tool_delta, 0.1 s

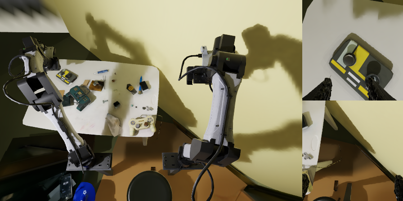R 215 550 417, -4 88 47, 100 3 2, 94. L -534 753 636, -8 88 47, 99 3 12, 42. Camera 862, 2 87 49, 100 -3 0

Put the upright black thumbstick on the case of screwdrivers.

R500500500 L510495456503510501501
